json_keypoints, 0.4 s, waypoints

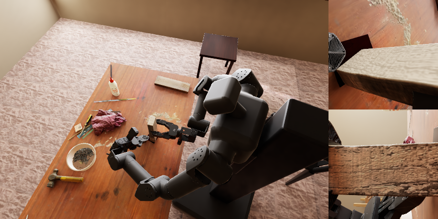R 389 70 152, 97 25 1, -25 97 0, 62. L 420 101 18, -27 -74 -61, -94 35 -1, 0. Camera 49 486 1167, 28 -47 -84, -86 -51 -1
{"right": {"points": [273.0, 39.5, 150.7, 399.5, 30.2, 151.8, 378.5, 109.9, 152.0]}, "left": {"points": [452.6, 189.5, 92.0, 410.8, 104.0, 18.2, 429.5, 97.0, 18.5]}}

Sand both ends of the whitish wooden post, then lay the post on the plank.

{"right": {"points": [269.8, 41.4, 149.1, 391.1, 52.4, 148.8, 380.3, 92.6, 148.7]}, "left": {"points": [450.5, 190.7, 87.1, 408.4, 106.1, 12.4, 427.1, 99.2, 12.4]}}
